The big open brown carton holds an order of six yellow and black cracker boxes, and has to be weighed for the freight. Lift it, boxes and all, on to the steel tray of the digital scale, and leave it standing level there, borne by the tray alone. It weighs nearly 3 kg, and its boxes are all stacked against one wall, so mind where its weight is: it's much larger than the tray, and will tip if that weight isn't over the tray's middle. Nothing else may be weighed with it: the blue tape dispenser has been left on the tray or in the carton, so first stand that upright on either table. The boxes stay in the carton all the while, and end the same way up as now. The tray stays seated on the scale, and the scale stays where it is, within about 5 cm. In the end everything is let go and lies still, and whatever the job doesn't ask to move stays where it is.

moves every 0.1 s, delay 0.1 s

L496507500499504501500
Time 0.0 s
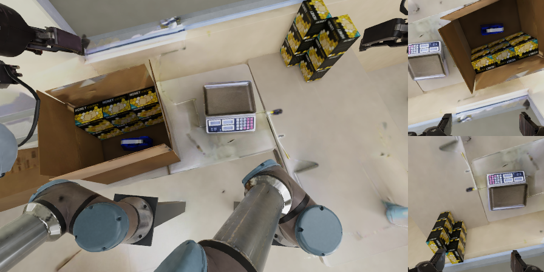C572 R585588327504587549400500508088 L418589327501588548400499504087

L492514500499507501500
L483530501498516502500
L475545501496523503500
L468558502495530504500
L463568501495535505500
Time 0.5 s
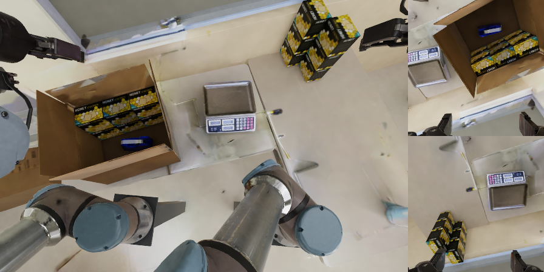C572 R585588327504587549400500508088 L414597327506589545402497519087

L459573501495538505500
L457576501495539506500
L456577501494540506500
L456578501494540506500
L456579500494541505500
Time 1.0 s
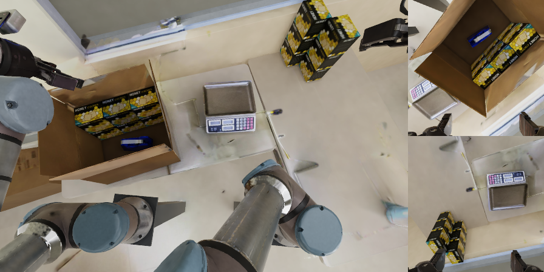C572 R585588327504587549400500508088 L401619328516593534417494556087

L456579500494541505500
L458580500494541505500
L460580500494541505500
L463581499494541506500
L466581499494541506500
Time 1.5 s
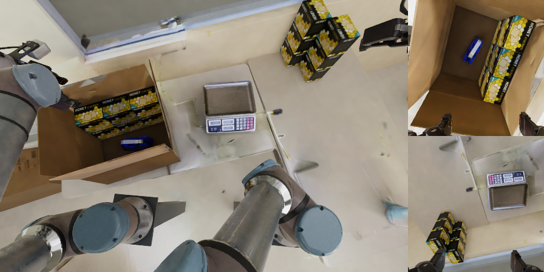C572 R585588327504587549400500508088 L389643328522596519449495586087

L470582499494541506500
L472583499493541506500
L475588500494533505500
L478594500496525503500
L482601500497516502500
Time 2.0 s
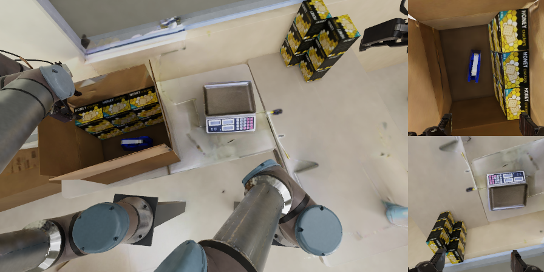C572 R585588327504587549400500508088 L380668328521598504486499599087

L486606500498509501500
L491610499499505500500
L496612499
L501613499
L506613499
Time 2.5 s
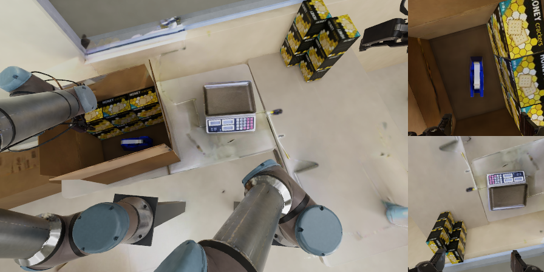C572 R585588327504587549400500508088 L377701329521598501494500600087

L509613499
L511613499
L512613499
L513613499
L512609499
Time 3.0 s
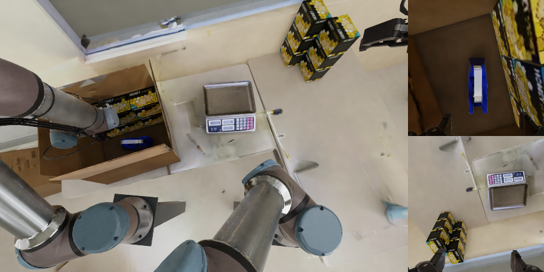C572 R585588327504587549400500508088 L379735329521598501494500600087

L512606499
L510590499
L509574499
L506550499
L504531500
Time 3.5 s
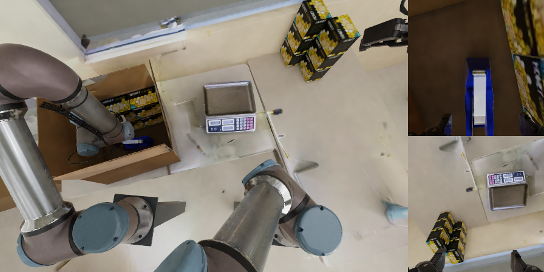C572 R585588327504587549400500508088 L382762329521598501494500600087

L502517500
L501509500
L501504501
L501502501
hold
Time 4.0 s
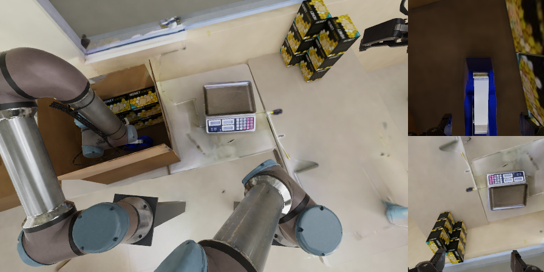C572 R585588327504587549400500508088 L383766329521598501494500600087

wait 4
L503500499500501499500
L507500498500502497500
L510501497500503495500
L513501497500503493500
L510501497500503494500
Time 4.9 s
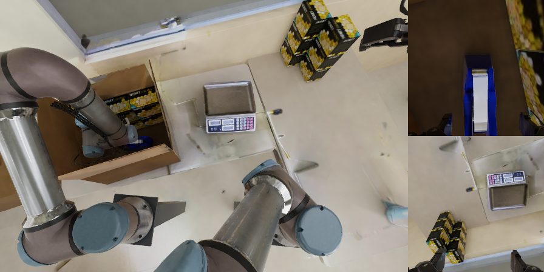C572 R585588327504587549400500508088 L385766329524597501496500600087

L507501498500502496500
L504501498
L501500499
L500500499
hold
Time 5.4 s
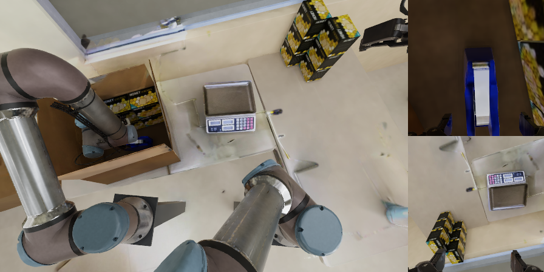C572 R585588327504587549400500508088 L387767328527596500498500600087

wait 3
L500506500500498500500
L501513500500496500500
L501522499500495500500
L501530499500495500500
L501537499500496500500
L502543499
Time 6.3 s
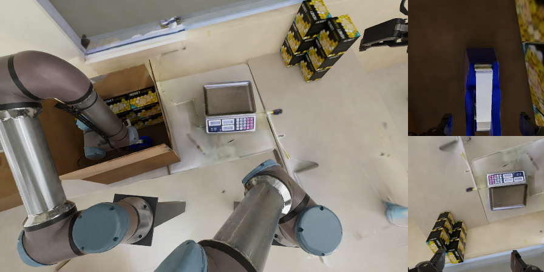C572 R585588327504587549400500508088 L387772328527596501494500600087

L502542499
L502540499
L502534500
L502529500
L502520500
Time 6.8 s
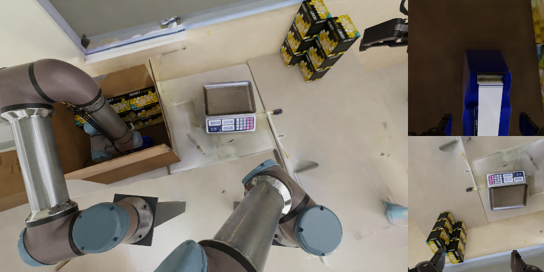C572 R585588327504587549400500508087 L387784328527596502493500600087

L501513500
L501507500500500500460
L501504500500500500460
L501501500500500500460
hold
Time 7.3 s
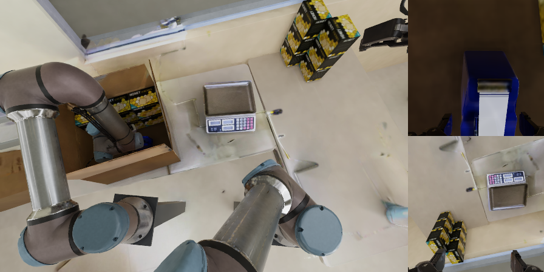C572 R585588327504587549400500508087 L387787328527596502493500600080

L501499500500500500460
L501498500500500500460
L501498500500500500460
L500498500500500500460
L500498500500500500460
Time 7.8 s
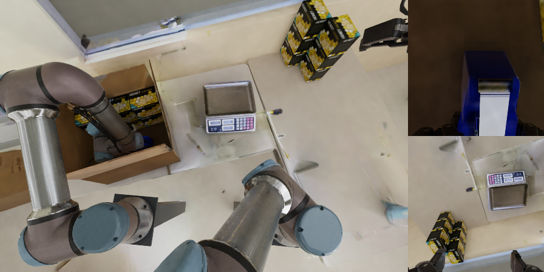C572 R585588327504587549400500508087 L387787328527596502493500600064

L500498501
L500498501
L499498501
L500499501
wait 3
L500491500
L500481500
L500461500
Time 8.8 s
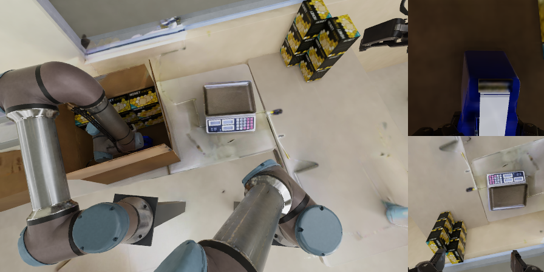C572 R585588327504587549400500508087 L387785328527596502493500600064

L500445500
L500423500
L500406500
L500393499
L500385499
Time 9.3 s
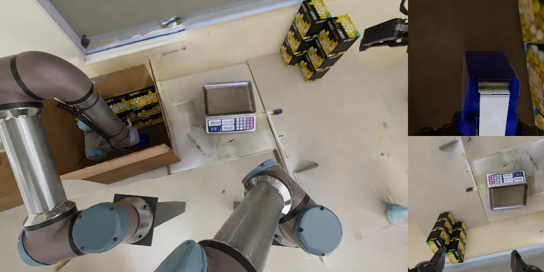C572 R585588327504587549400500508087 L387764328527596502493500600064

L501382499
L503380500
L506380505500506500490
L509380509500511500490
L514381515500522500490
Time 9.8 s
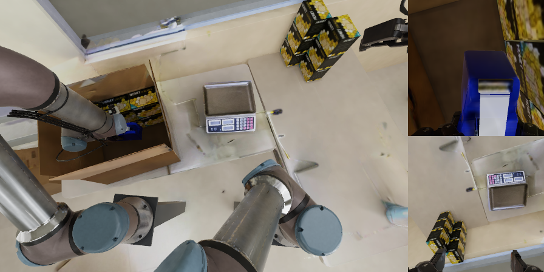C572 R585588327504587549400500508087 L388728330527596501495500600064

L517382519500530500490
L521383525500537500490
L524384529500541500490
L529387535500544500490
L533390540500546500490
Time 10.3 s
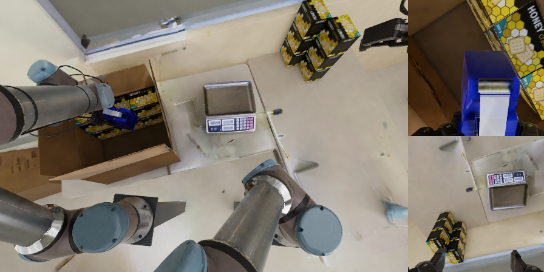C572 R585588327504587549400500508087 L394694337526596492529500596064

L540399548500549500490
L546408555500551500490
L552424561500555500490
L556438565500558500490
L562456571499560500490
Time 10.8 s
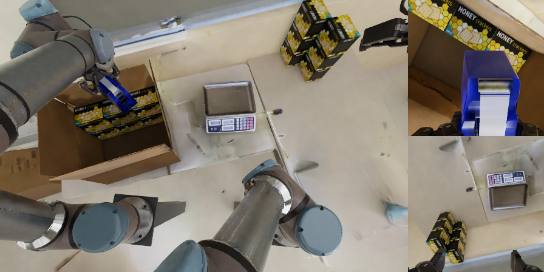C572 R585588327504587549400500508087 L406666353518596480574500567064

L566470575499561500490
L570482580499562500490
L574490584500562500490
L576496587500563500490
L578499588500563500490
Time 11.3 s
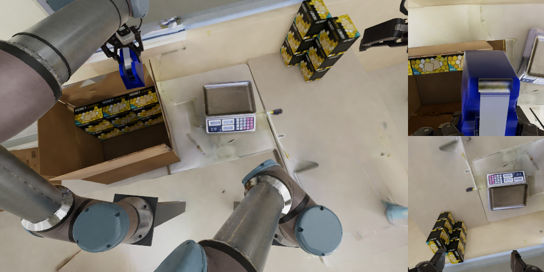C572 R585588327504587549400500508087 L427658377502596473600500509064

L577502588500563500490
L577504588499563501490
L571512582499562501490
L565520576499562501490
L555540567500556501490
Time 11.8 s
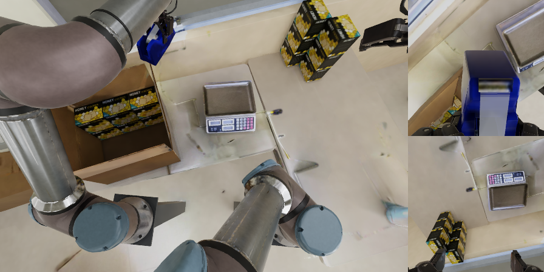C572 R585588327504587549400500508087 L449659403485596477584500446064

L546558561500549500490
L531580547500538500490
L518597535500530500490
L505610522500523500490
L496617512500519501490
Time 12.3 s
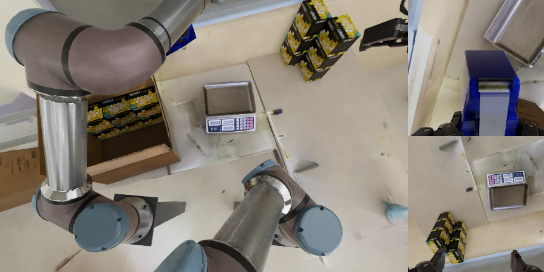C572 R585588327504587549400500508087 L460680419477596486553501415064

L490622505499515501490
L488623502499513501490
L487624499499509500490
L486624498500506500490
L486624497500503500490
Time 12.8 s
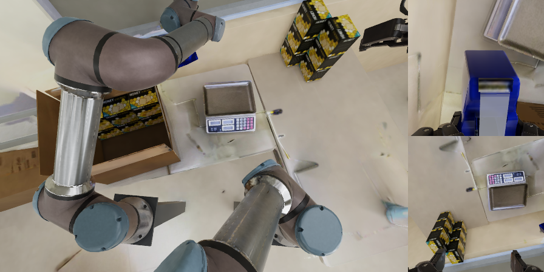C572 R585588327504587549400500508087 L457716420475596489541500409064

L487624496
L488623496
L489623496
L491616497
L492611497
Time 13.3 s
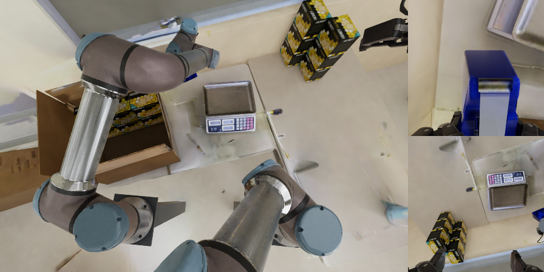C572 R585588327504587549400500508087 L454752419475596489540500408064

L494603498
L496597498
L497580499
L497564499
L497547499
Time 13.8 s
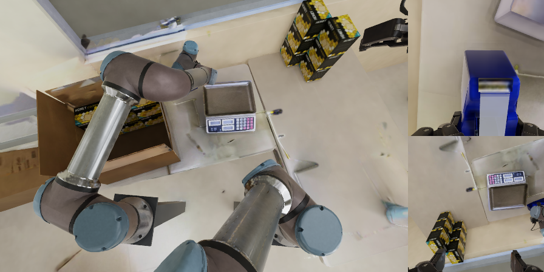C572 R585588327504587549400500508087 L453780419475596489540500408064

L498535499
L498523499
L498515499
L498509499500500500523
L498505499500500500523
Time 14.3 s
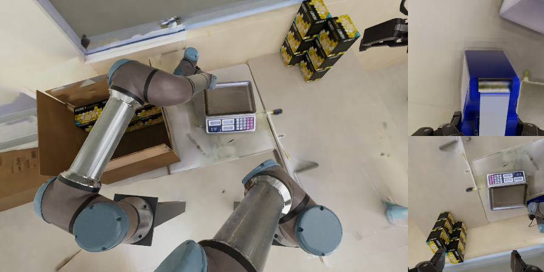C572 R585588327504587549400500508087 L453788419475596489540500408064

L498503499500500500523
L498502500500500500523
L499500500500500500523
L499500499500500500510
hold
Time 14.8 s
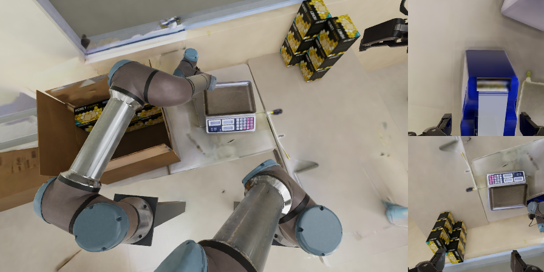C572 R585588327504587549400500508087 L453789419475596490540501408087

hold
hold
hold
L501498501
L501498502
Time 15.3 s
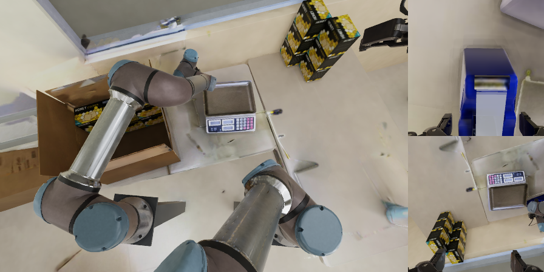C572 R585588327504587549400500508087 L452789418475596489540500408087

L502498502
L501499502
hold
hold
hold
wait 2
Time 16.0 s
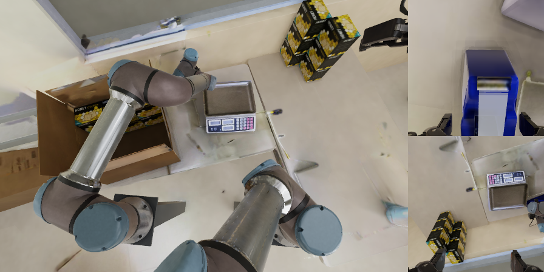C572 R585588327504587549400500508087 L453789419475596490540501408087

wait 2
L502491499
L505481500
L511457503
L516435507
L516413507
L515398506
L512387504
